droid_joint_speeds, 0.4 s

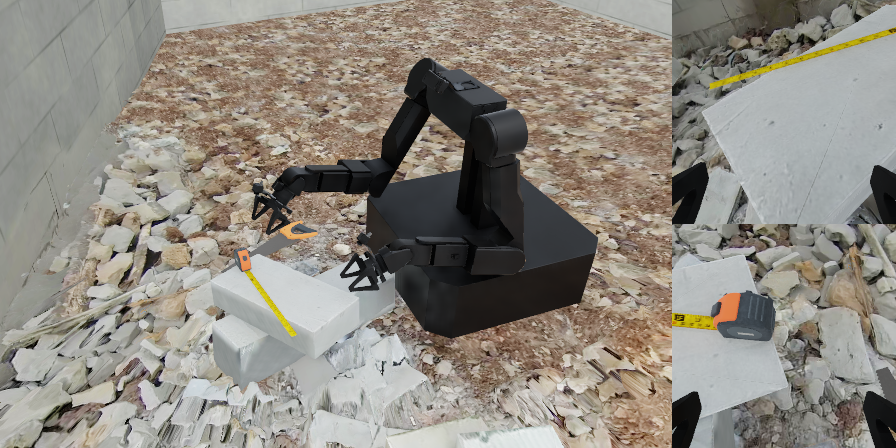R joints -32 -2 10 -74 -7 0 61, 608 -90 326, 68 19 -71, 22 -97 -4, 99. L joints -4 -12 -4 106 -6 -3 -32, 441 238 309, 94 2 -35, -10 -95 -31, 99. Camera 891 1434 1375, -27 -78 -56, -95 33 0

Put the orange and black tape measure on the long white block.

[-0.22, -0.03, 0.09, 0.31, -0.18, -0.09, 0.04, 0.01, 0.00, 0.00, 0.00, 0.00, 0.00, 0.00, 0.00, 0.01]
